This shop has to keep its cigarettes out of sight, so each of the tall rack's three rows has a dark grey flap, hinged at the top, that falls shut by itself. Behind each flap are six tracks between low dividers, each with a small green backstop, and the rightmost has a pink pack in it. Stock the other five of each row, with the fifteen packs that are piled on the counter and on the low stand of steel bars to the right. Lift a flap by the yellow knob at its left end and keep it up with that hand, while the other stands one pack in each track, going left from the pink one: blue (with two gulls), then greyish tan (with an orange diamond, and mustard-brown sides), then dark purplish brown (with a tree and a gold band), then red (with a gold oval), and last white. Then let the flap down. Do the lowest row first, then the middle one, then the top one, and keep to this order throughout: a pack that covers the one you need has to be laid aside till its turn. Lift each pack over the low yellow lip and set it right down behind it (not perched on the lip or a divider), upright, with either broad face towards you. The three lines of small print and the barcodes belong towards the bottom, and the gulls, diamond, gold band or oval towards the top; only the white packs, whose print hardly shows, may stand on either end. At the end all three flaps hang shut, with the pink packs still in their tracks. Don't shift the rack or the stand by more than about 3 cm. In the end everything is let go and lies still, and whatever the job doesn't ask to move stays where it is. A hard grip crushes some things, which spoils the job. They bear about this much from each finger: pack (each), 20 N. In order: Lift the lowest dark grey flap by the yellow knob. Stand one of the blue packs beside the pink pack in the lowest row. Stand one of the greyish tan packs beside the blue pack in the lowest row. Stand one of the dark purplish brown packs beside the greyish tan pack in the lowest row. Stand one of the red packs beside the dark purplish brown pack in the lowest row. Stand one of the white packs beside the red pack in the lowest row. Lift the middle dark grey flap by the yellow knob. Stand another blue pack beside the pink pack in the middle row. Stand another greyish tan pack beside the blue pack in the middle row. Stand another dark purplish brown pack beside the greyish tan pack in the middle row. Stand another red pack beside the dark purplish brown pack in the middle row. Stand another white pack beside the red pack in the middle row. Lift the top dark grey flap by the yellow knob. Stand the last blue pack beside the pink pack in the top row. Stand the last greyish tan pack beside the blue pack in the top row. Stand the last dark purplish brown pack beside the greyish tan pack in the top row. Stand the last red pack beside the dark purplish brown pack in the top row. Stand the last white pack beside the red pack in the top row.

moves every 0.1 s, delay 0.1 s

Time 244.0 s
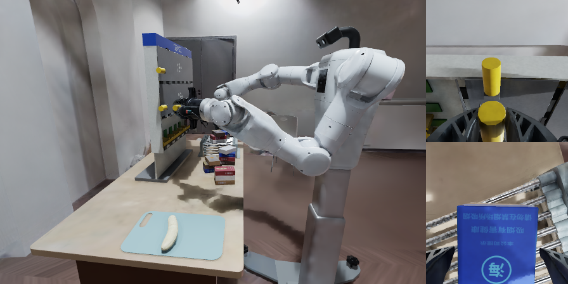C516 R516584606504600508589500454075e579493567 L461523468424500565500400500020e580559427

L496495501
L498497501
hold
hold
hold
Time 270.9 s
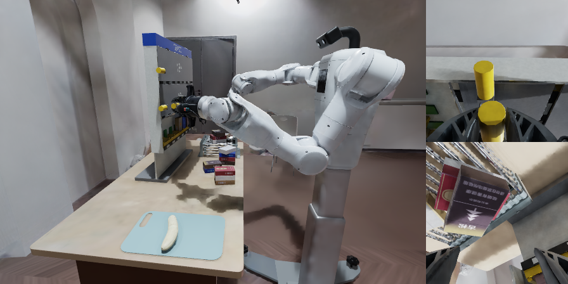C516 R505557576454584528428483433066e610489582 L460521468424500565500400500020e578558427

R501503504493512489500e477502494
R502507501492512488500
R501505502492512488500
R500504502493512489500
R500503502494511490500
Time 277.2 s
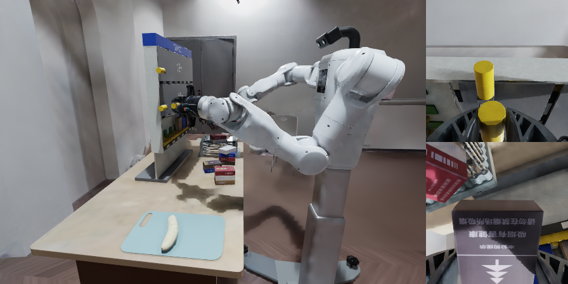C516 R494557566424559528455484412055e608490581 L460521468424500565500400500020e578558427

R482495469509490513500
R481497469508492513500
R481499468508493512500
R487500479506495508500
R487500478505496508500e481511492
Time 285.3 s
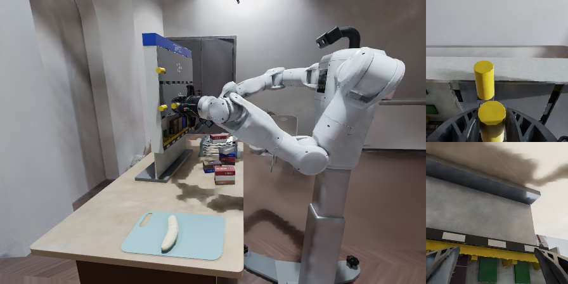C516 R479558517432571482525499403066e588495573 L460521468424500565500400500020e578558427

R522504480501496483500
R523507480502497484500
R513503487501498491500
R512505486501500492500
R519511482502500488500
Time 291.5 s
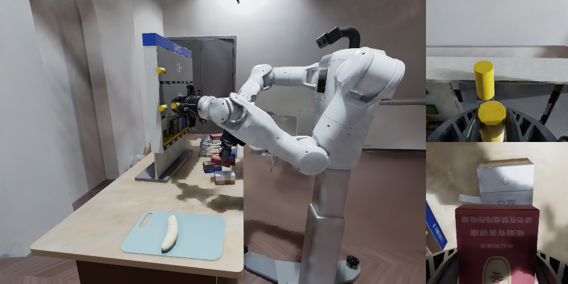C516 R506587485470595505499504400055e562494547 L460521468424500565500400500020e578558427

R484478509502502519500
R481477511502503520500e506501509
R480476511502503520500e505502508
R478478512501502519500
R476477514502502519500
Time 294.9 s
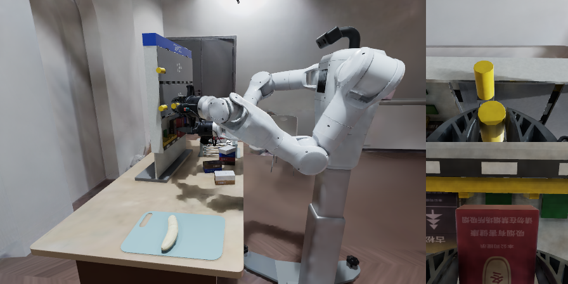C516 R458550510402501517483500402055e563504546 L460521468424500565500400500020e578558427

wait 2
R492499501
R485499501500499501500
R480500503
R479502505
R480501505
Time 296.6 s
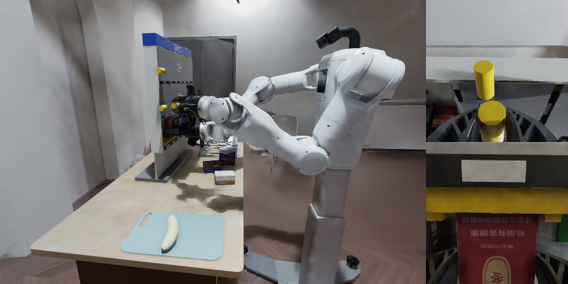C516 R443553512401500516484500401055e561510539 L460521468424500565500400500020e578558427

R501509501
R501507500
R500507500
R500507501
R500505501
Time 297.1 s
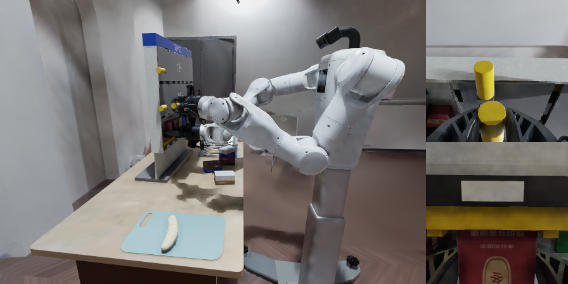C516 R443556512401500516484500401055e561512538 L460521468424500565500400500020e578558427

R500503501
hold
hold
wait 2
R501501501500500500514
R501500500500500500512
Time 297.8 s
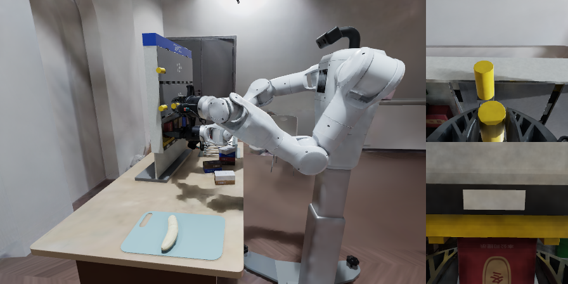C516 R443556512401500516484500401055e561513537 L460521468424500565500400500020e578558427

R500500500500500500508
hold
R510496500
R520493497
R526491499501498497500
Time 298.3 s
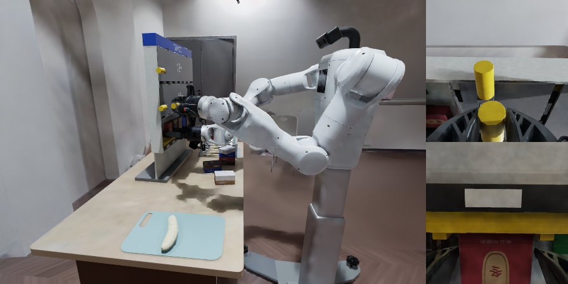C516 R446556511401500517483500401066e562511540 L460521468424500565500400500020e578558427

R529491501502496494500
R526492506504494489500
R523494508505492485500
R524493511506492485500
R526494512506491485500
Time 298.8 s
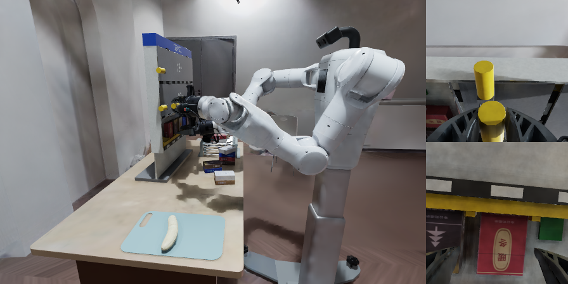C516 R459555512402518507494508401066e568498554 L460521468424500565500400500020e578558427

R529496514505491484500
R530495517505492485500
R531495517505492485500
R532497517505492485500e535483525
R519495512503496492500e523493516
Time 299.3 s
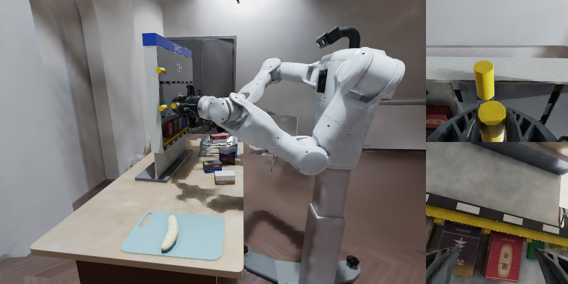C516 R475556519412547495515517403066e582485568 L460521468424500565500400500020e578558427

R519497511503496492500
R527501512505492487500
R519498513503495491500
R518499513503496491500
R527505514505493487500
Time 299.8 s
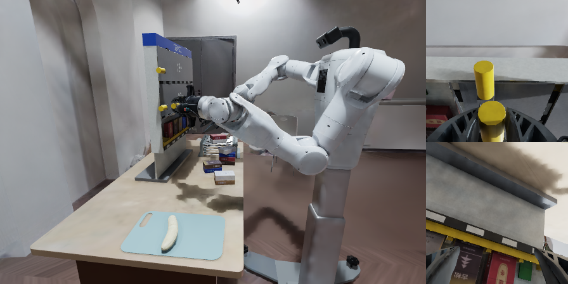C516 R485556525422561491526519406066e593481575 L460521468424500565500400500020e578558427

R518501512503496492500
R517502512503496491500
R526509513505492486500
R526508519506492485500
R525509519506493484500
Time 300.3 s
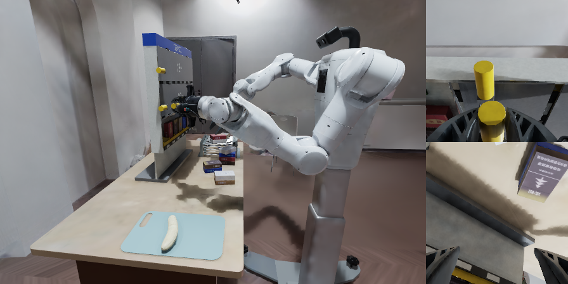C516 R500561531442580487544518412066e600477577 L460521468424500565500400500020e578558427

R522510517507493484500
R520512516507492485500e493492495
R518512514506492484500e487490492
R517513513506492484500
R507506508505495491500
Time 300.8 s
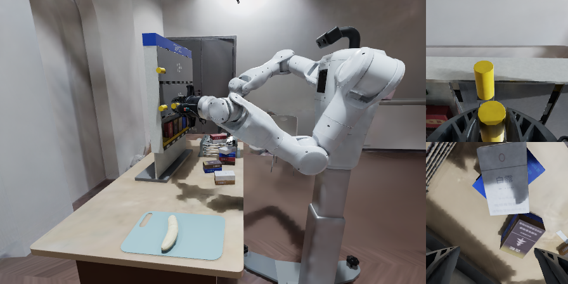C516 R512568538470595490561511422066e598473575 L460521468424500565500400500020e578558427

R506507507505496491500
R510509507505494488500e477482479
R507507506504495491500e480482480
R504504508504496492500
R504505506504496491500
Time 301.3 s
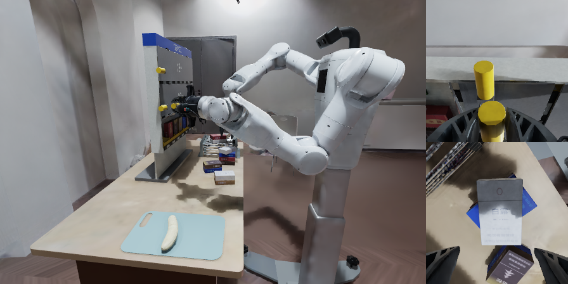C516 R516572541487599495569505428066e590467568 L460521468424500565500400500020e578558427

R503505505504496493500
R503506503502498496500e487492486
R502507502501499497500e490493487
R501506504502499498500
R501506502502499498500
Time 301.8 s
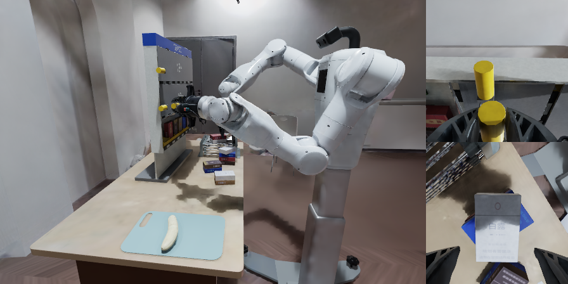C516 R518575543498600498573500432066e582464561 L460521468424500565500400500020e578558427

R502506501
R501503500
Re497497495
Re497496495
R498499502
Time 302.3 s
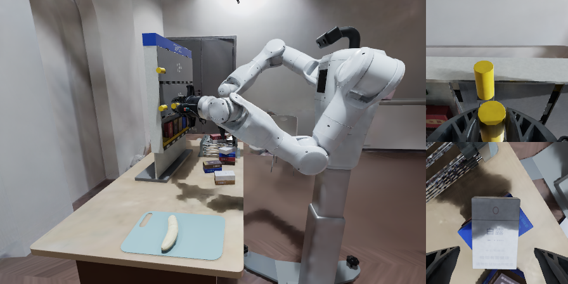C516 R519577543500600499573499432066e581464559 L460521468424500565500400500020e578558427

hold
hold
hold
hold
hold
hold
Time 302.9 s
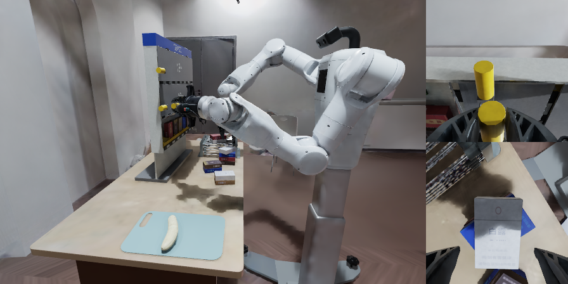C516 R519577543500600500573500432066e580464559 L460521468424500565500400500020e578558427

R500511499500500500510
R500522499500501500510
R502526498500501499505
R502523498
R501519498
R501515499
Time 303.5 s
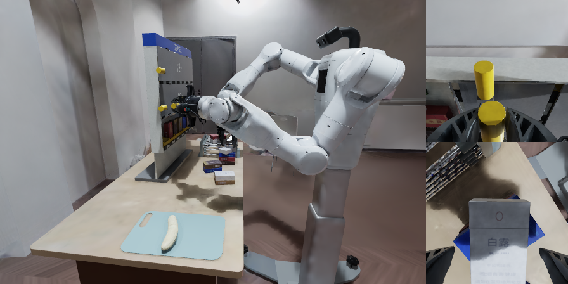C516 R518585543500600500573500431075e577468558 L460521468424500565500400500020e578558427

R501508499
R501507499
R500508499e495501496
R501509499e495502495
R501508501
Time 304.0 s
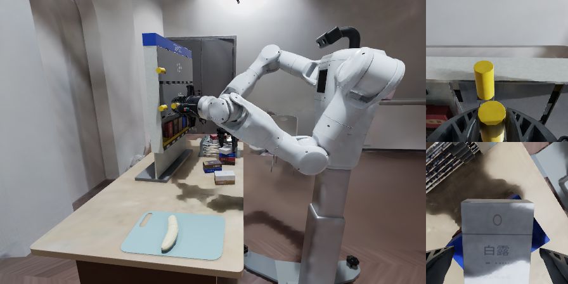C516 R518590543500600500573500431075e575471558 L460521468424500565500400500020e578558427

R501508500
R501508500
R501506499
R501503499
hold
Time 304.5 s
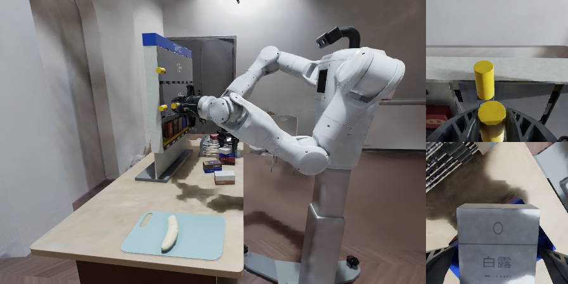C516 R519593543500600500573500431075e574472557 L460521468424500565500400500020e578558427

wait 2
R500500499499501500494
R500500499499501500494
R500500500500500500488
R500500501500500500488
R500500501500500500488
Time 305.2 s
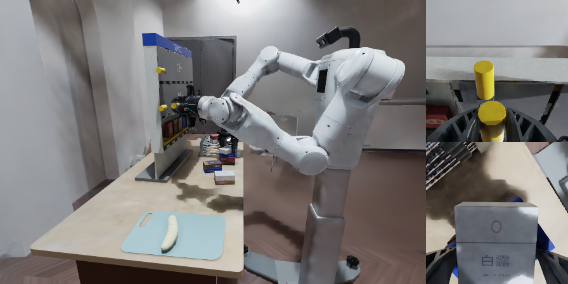C516 R519593543500600500572500431064e574472557 L460521468424500565500400500020e578558427

R500500500500500500488
R500500500500500500488
R501500500500500500488
R500490499500500500494
R499480498500500500494
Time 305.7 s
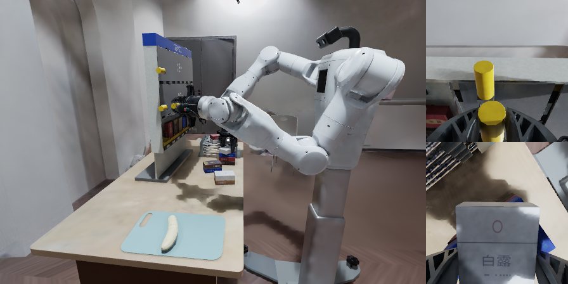C516 R519593542500600500572500431055e575472558 L460521468424500565500400500020e578558427

R493476494499503506494
R489478490498506511504
R487479483496507514500
R484479479495507516500
R482478475494507516500
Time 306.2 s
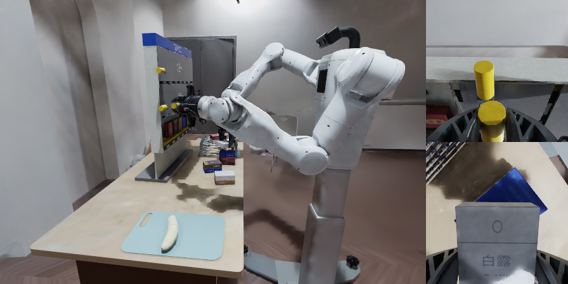C516 R515584539487599498567507426055e581468561 L460521468424500565500400500020e578558427

R480477473495508516500
R478478473495507516500
R479480473495506514500
R485485480497505510500
R485486479497504510500
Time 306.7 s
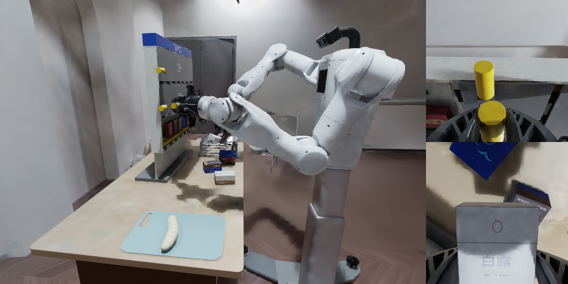C516 R504573527459591494552518416055e586468566 L460521468424500565500400500020e578558427

R481485476496505512500
R484487478496504510500
R484488478497504510500
R480486476496506512500
R484489477497504510500
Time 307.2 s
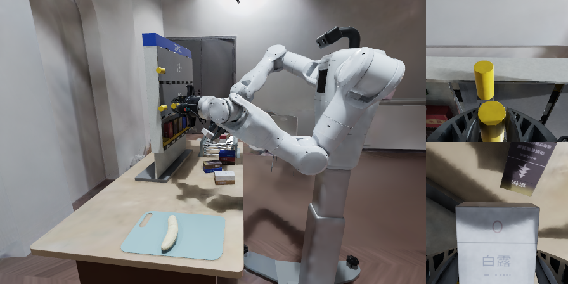C516 R493565516439579494538522410056e583470565 L460521468424500565500400500020e578558427

R483490478497504510500
R478487477496506513500
R484491481496504510500e488512494
R483493481496504510500e486515492
R476490480495507514500
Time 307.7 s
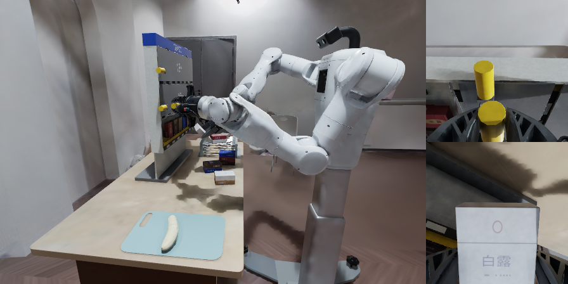C516 R483558507423564495524523406056e576474560 L460521468424500565500400500020e578558427

R486495483497504509500
R487498484497503509500
R478492484495506514500
R478494480494507515500
R479496482495507516500
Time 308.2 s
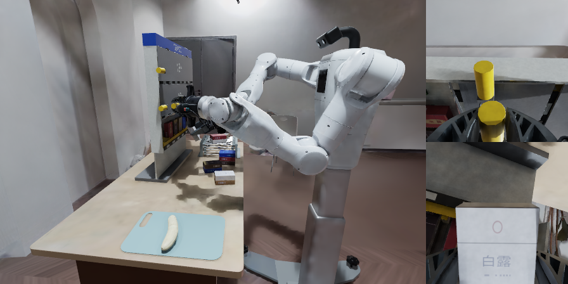C516 R474554500411546499511519402056e569480555 L460521468424500565500400500020e578558427

R480498484495507516500
R482500485494507515500
R484500487494507515500
R486501489494507515500
R493502493497504509500
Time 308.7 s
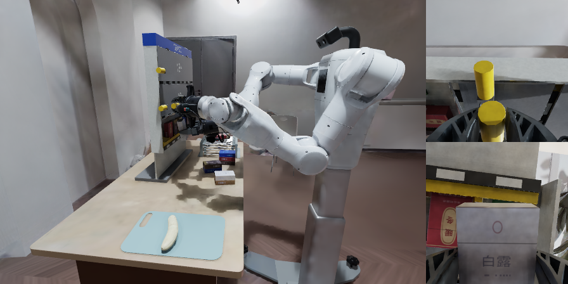C516 R462550493402515510491508401056e560493541 L460521468424500565500400500020e578558427

R494502494498503507500
R492499497497504510500e496520485
R495502496497503507500e498517489
R496504498
R493499498
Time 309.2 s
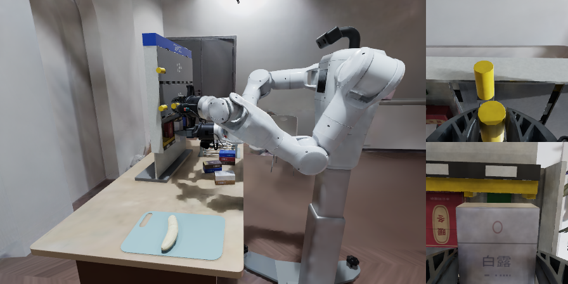C516 R459550492401502516484502401056e557502533 L460521468424500565500400500020e578558427

R492499498500500501500
R493500498500500502500
R493500498
R495500498499500501500
R498499498
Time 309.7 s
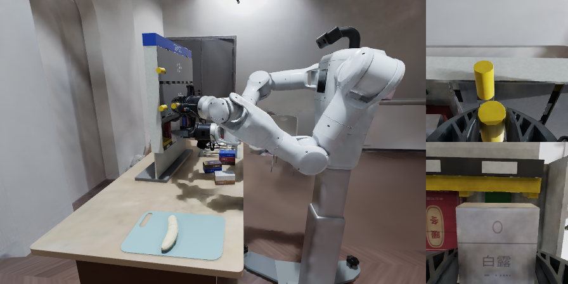C516 R455550492401500517483501401056e557504532 L460521468424500565500400500020e578558427

R500500497
R500500497
R500500498
R500500498
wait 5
R493500501
R486500502
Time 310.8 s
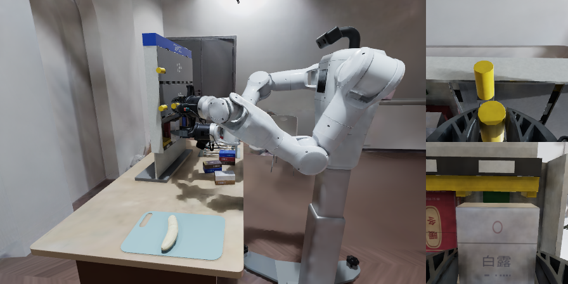C516 R454550491401500516484500401056e557504531 L460521468424500565500400500020e578558427

R481499504
R479500505
R480500505
R481501505
R485501503
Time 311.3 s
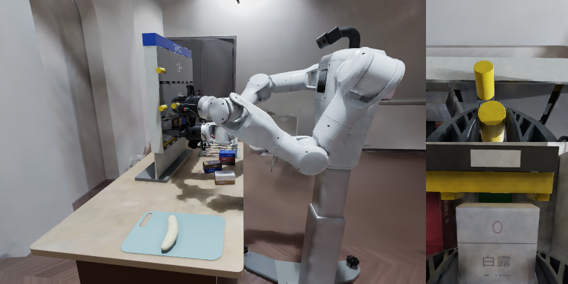C516 R445550493401500516484500401056e557507528 L460521468424500565500400500020e578558427

R488501503
R492502502
R495503502
R498507501
R500510500
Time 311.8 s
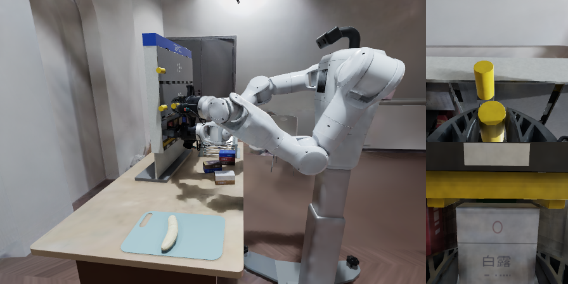C516 R440551494401500516484500401056e556510525 L460521468424500565500400500020e578558427

R501507500
R500506500
R500506500
R500509500
R500506500
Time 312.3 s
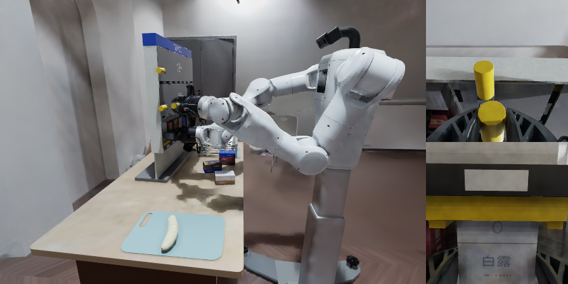C516 R440554494401500517483500401056e557512523 L460521468424500565500400500020e578558427

R501505500
R501505500
R500505500
R500502500
hold
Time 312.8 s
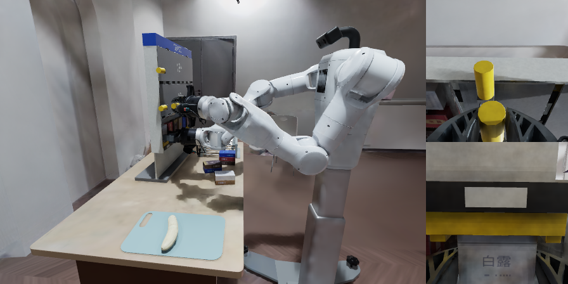C516 R440556494401500517483500401056e557514522 L460521468424500565500400500020e578558427

hold
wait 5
R500501500500500500514
R501501500500500500512
R500500500500500500508
R499498501
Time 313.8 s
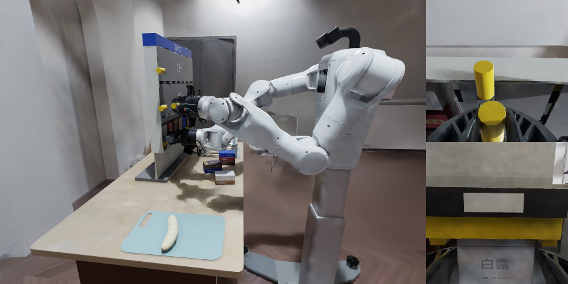C516 R441557493401500516484500401066e557514523 L460521468424500565500400500020e578558427

R508495500
R517492498
R526491498501500497500
R531490500501500495500
R532493506501499489500
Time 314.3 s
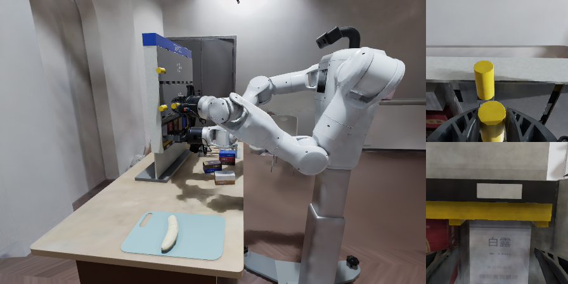C516 R449555493402503518483501402066e557508529 L460521468424500565500400500020e579558427

R531497511501499484500
R531496516500500484500 L503504499
R532497515499500486500 L506508499
R525498513499500490500 L507509499
R525499513499500490500 L508512498
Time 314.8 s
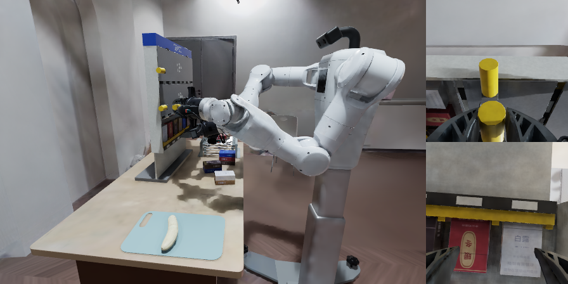C516 R465556499406529517484506401066e562495545 L461523468424500565500400500020e580559427

R528501516499500488500 L509514498
R529501518499500489500e519491528 L509516498
R528502518498500489500e520493527 L507519498
R530505519498501488500 L507522498
R528503519498501489500 L506524498
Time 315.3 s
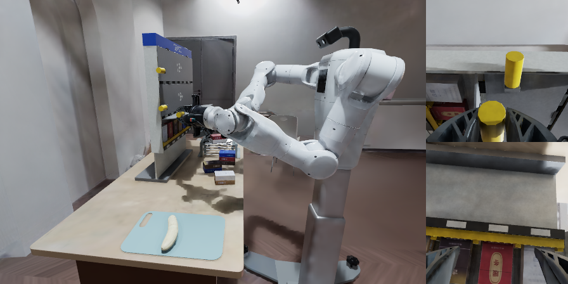C516 R480559508414549517485508401066e570490557 L465531468424500564500400500020e586561426

R527504519498500489500 L503527499
R527506521498500489500 L499529499
R527507522498500489500 L497531500
R526509522498501488500 L492530500
R525509523497501488500 L488529501
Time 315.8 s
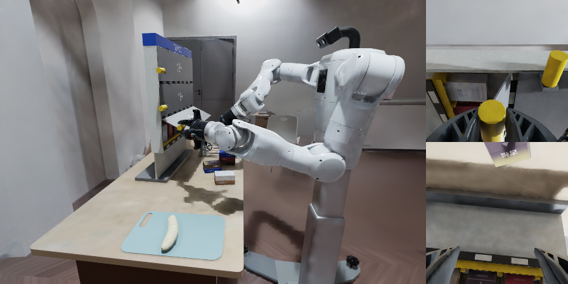C516 R495564518427567515487508401066e581486568 L465544468424499565500400500020e590563424

R523509522497500489500e526502518 L486527501
R523510524497501488500e526504516 L483522502
R523512523496501487500 L479521502
R518510519497501490500 L481516502
R517510521497502489500 L481512502
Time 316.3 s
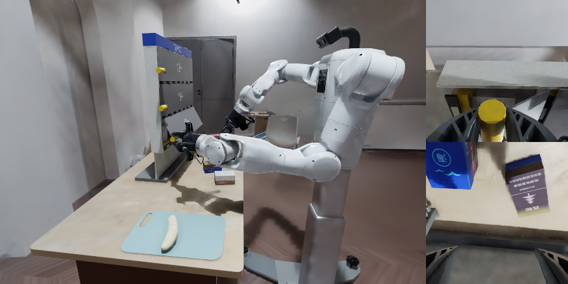C516 R508570529445583511488506401066e593486575 L457555469424500565500400499020e584562421

R520513522496502485500 L480510502
R512508519498502490500 L485506501
R509507516498501491500 L487504501
R512509513496501488500 L488503501
R508506514497502491500 L490502501
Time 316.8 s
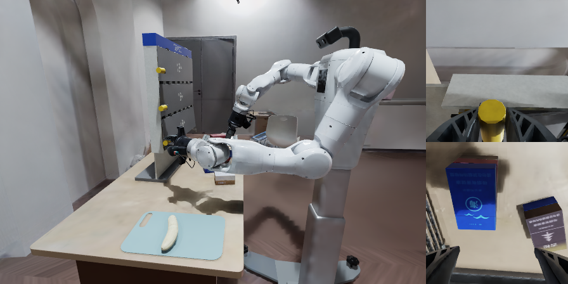C516 R516576537465593507487503401066e598486578 L449559470424500565500400500020e577559421

R505505511498501492500 L494501500
R505506509497501492500 L498500499
R503505508498501493500
R502503505499501496500
R500504502
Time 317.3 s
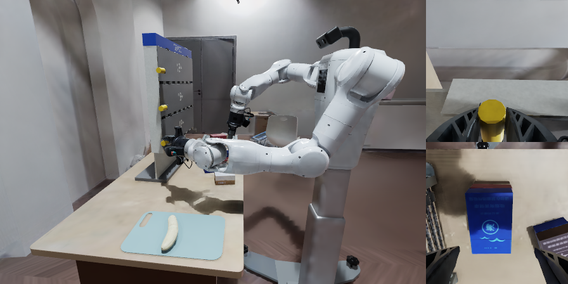C516 R520579541479598503486500401066e598486577 L448559471424500565500400500020e575558421

R501506502499500498500
R501507502
R500507502500500498500
R501507502
R501505501e499505500
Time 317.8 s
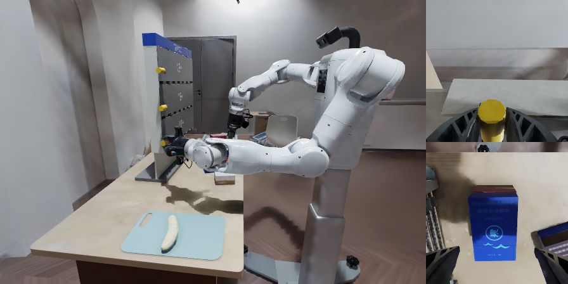C516 R520582543482598503485500401066e596486577 L448559471424500565500400500020e575558421

R500502500
hold
hold
hold
hold
L499500499500499500531
